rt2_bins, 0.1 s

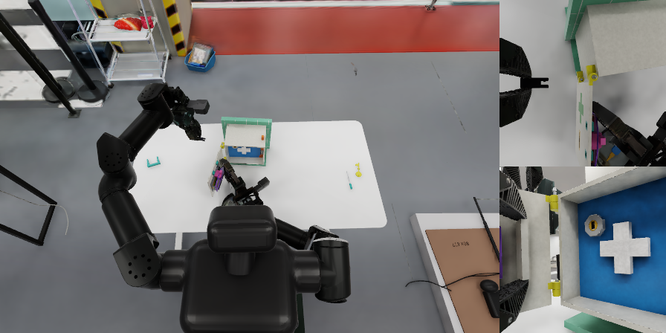R 530 113 119, 84 54 0, 0 1 -100, 70. L 589 208 238, -5 -25 -97, -98 22 -1, 13. Camera -122 -30 1256, 49 1 -87, 1 -100 -1

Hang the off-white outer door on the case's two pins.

0 128 128 128 128 128 128 177 127 118 125 128 128 127 255
